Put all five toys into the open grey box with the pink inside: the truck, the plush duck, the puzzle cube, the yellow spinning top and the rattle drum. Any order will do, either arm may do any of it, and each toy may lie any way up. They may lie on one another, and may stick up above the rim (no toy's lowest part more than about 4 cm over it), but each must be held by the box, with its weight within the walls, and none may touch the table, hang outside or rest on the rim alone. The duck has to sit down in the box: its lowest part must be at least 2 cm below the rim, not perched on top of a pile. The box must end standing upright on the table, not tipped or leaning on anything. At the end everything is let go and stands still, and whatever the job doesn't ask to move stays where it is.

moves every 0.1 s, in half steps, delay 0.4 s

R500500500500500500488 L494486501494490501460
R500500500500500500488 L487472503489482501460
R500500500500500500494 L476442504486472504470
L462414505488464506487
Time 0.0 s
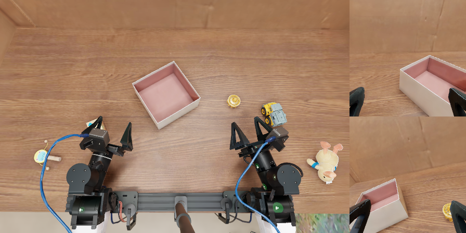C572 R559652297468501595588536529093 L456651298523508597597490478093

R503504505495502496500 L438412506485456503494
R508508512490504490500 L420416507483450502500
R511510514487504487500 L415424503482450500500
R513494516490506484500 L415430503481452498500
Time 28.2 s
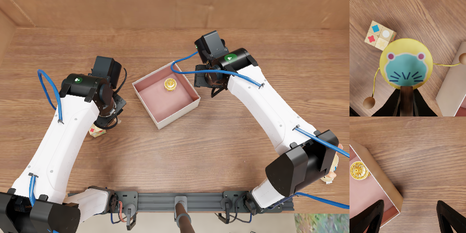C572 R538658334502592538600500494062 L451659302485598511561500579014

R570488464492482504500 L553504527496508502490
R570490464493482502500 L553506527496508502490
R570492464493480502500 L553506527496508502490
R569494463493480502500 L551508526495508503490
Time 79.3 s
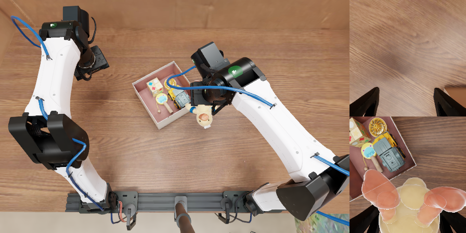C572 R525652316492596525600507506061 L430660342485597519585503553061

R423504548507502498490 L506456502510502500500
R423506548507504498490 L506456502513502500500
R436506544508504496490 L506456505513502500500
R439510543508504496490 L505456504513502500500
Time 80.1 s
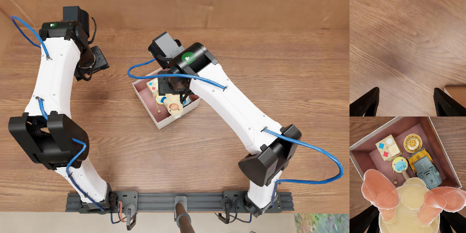C572 R503653324491596526599508508061 L430660342485597518585503553061

R474528528 L505456504513502500500
R474524528 L506456505513502500500
R479522526506502499490 L507456503513502500500
R481520526 L506456505513502500500
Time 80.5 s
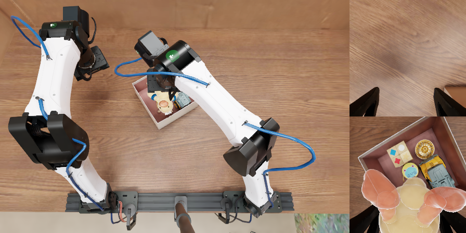C572 R495656327490596527599508508061 L430660342485597518585503553061

R481518526504500501490 L505456504513502500500
R480520525 L505456504513502500500
R477520525 L507456503513502500500
R481518520 L507456503513502500500
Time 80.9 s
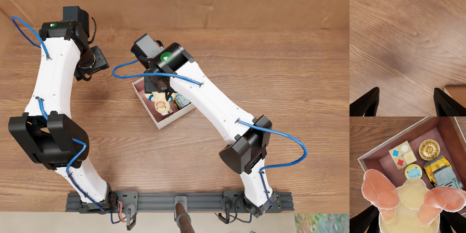C572 R493659328490596527599508508061 L430660342485597518585503553061

R484512520 L506456505513502500500
R488508518 L505456504513502500500
R489508520 L505456504513502500500
R489510520 L506456505513502500500
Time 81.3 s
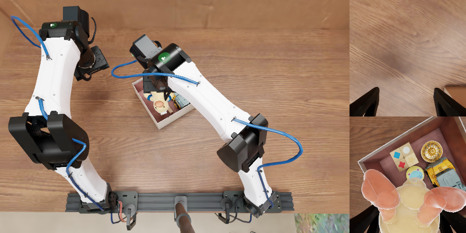C572 R491661329490596527599508508061 L430660342485597518585503553061

R489510520 L507456503513502500500
R489510520 L506456505513502500500
R488510518 L505456504513500500500
R489508520 L505456504513500500500
R494508513 L506456505513502500500
R494504513 L506456505513502500500
R494504513 L506456505513502500500
R494504513 L506456505513500500500
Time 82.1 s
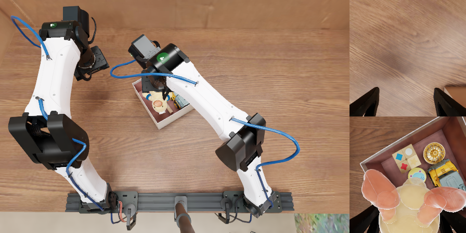C572 R491661330489596527599509508061 L430660342485597518585503553061

R496504512 L506456505513502500500
R496504512 L505460504510500500500
R496504512 L505464504510500500500
R496504512 L503466505510500500500
R496504512 L502466504510500500500
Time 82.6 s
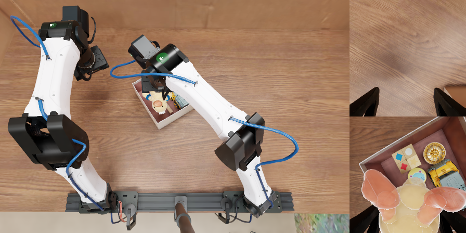C572 R490662330490596527599509508061 L430659342485597519585503553061

R496504512 L502466504510500500500
R496504512 L502466504508500499500
R496504512 L503466505508500499500
R496504512 L503466505510500500500
R496504512 L505468504508500499500
R496504512 L503468503508500499500
R496504512 L503468503508500499500
R496504512 L505468504508500499500
R497504510 L505468504508500499500
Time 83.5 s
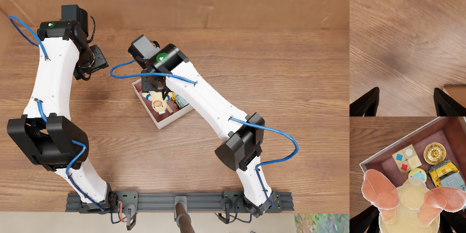C572 R490661330489596527599509508061 L430658342485597520585503553061

R499502507 L505468504508500499500
R501500506 L505468504508500499500
R502498504 L505468504508500499500
R502498504 L503472503507500501500
R502498504 L502478501
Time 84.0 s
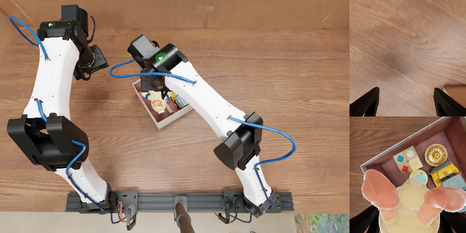C572 R490662331489596528599509508061 L430658342485597520585503553061

R502498504 L503490500
hold
hold
hold
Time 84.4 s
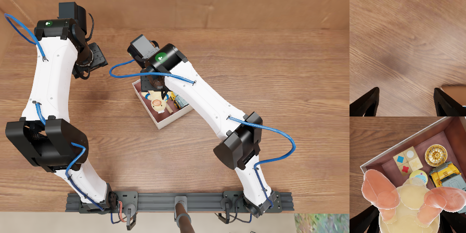C572 R490662331489595528599509508061 L430655343485596523585501553061

hold
hold
hold
hold
hold
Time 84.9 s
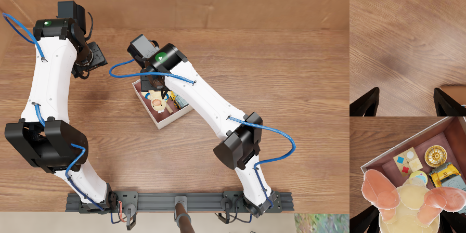C572 R490662331489595528599509508061 L430654343485596523585501553061

hold
hold
R503526497497502497490
R504550495492506494490
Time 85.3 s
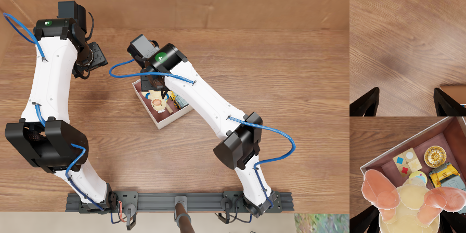C572 R490662331490595529599508508061 L431654343485596523585501552061

R509574489486506489490
R511584486481506485490
R510580485483504486490
R509552486488502490490
R509536486491500492490
R509534486491500492490
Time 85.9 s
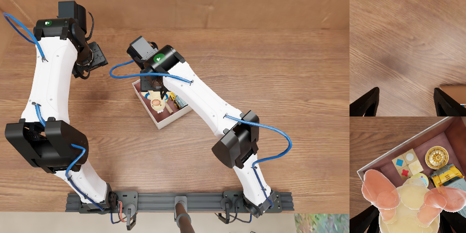C572 R489668332492596527600507506061 L431654343485596523585501552061

R509538486491500492490
R509540486491500492490
R507532488492500494490
R507532488491500492490
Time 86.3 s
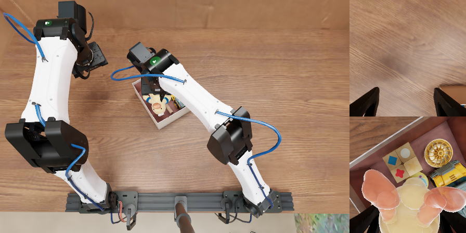C572 R489673332495597524600504505061 L430654343485596523585501553061

R509534486489500491490
R507534488489500491490
R503520493492500494490
R501506496
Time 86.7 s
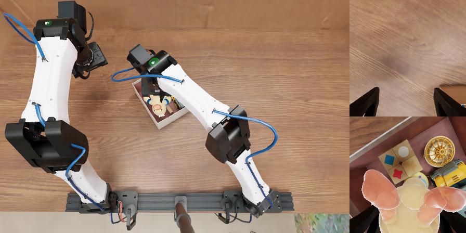C572 R489677332497598522600502504061 L430654343484596523585501553061

R499500494
R502500494
R503502493
R503502493
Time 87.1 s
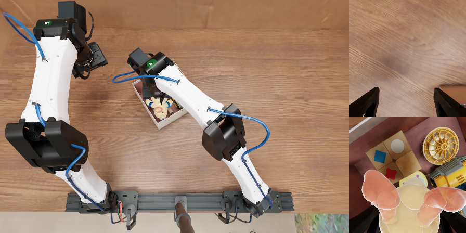C572 R490681331501598517600498504061 L430654343484596523585501553061

R502502491
R503502493
R503502493
R503502493
R503502493
R503502493
R503502493
R502502494
R501502496
R501500496
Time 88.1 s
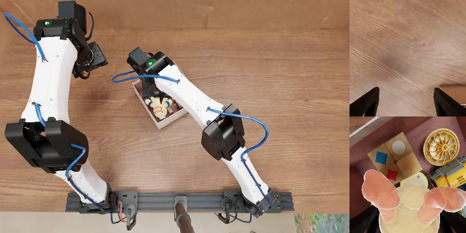C572 R490681331501598517600499504061 L430654343484596523585501553061

R499502494
R499502494
R501502496
R501502496
R499502494
R499500494
R501502496
R501502496
R501500496497500500514
R499500494497500500512
R498500496499500502508
hold
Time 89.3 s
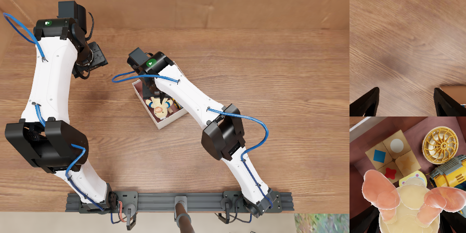C572 R490681331501599517600498504061 L430654343484596523585501553061

R498478499503500505500
R497456497510500510500
R498416499516500515500
R502376494520500519500
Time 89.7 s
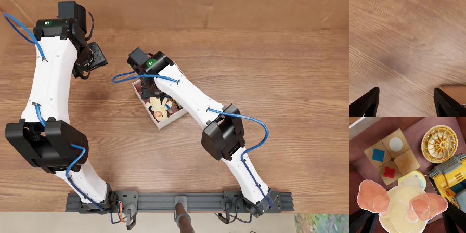C572 R491681330502599516600498504073 L430654343484596523585501553061

R511342499525500523500
R523334500525500523500
R559362507517502514500
R591390512509502505500
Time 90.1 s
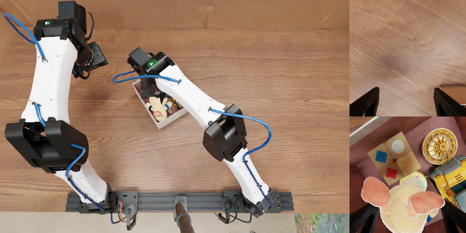C572 R490676331498598521600502504073 L430654343484596523585501553061

R606422522504502498500
R605440523503500497500
R593450519501496498500
R591462512500494497500
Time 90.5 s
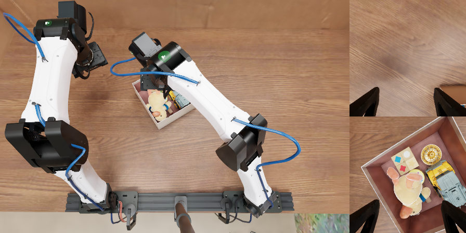C572 R495656331491595529600508503073 L430654343484596523585501553061

R592472508497494497500
R596484503495494496500
R594492502493494497500
R594496502491494498500
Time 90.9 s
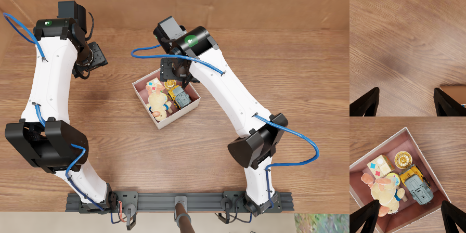C572 R509652335495596528600505500073 L430654343484596523585501553061

R585498500491494498500
R562492494493494499500
R552490490494492501500
R546490491496494502500
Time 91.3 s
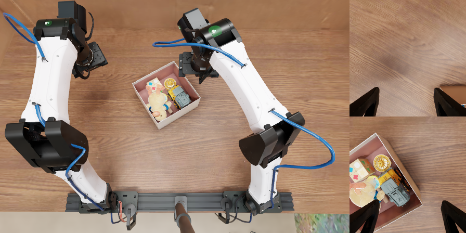C572 R526653339499597524600501499073 L430654343484596523585501553061

R548492492496494502500
R543492491
R534490489496496502500
R527488489
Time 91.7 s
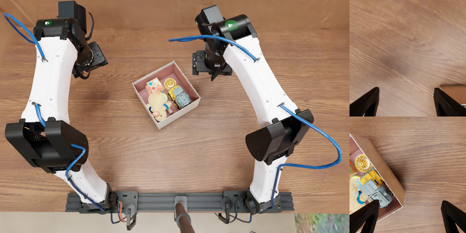C572 R535654340501598520600499500073 L430654343484596523585501553061

R526486490
R523486493499496504500
R526488493
R525490492497498503500
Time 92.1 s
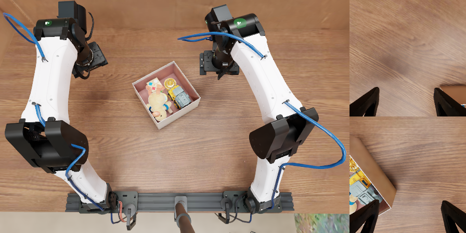C572 R540656341502599517600498500073 L430654343484596523585501553061

R519488492
R513488490
R508488493
R507488495
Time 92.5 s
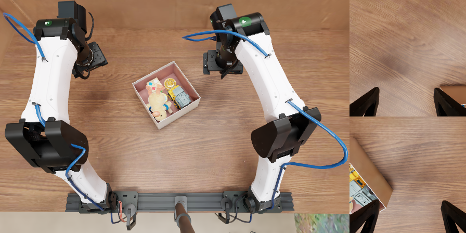C572 R543656341502599516600498500073 L430654343484596523585501553061

R507488495
R507488495
R507488495
R507488495
R507488495
R505488494
R502488494
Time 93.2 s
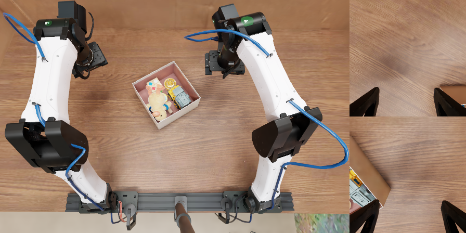C572 R544656341502599515600498501073 L430654343484596523585501553061

R501490493
R502496494
R502498494
R502498494
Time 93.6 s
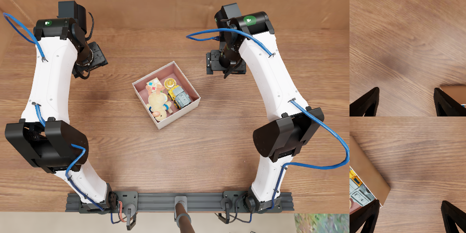C572 R544655341501599515600499501073 L430654343484596523585501553061

R502498494
R502498494
R502498494
R501498496
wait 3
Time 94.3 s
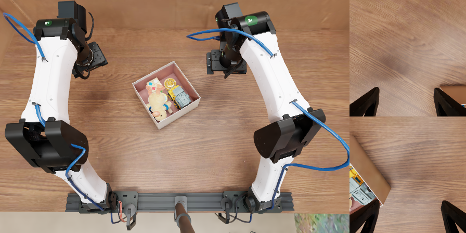C572 R544655340500599515600499501073 L430654343484596523585501553061

hold
hold
hold
hold
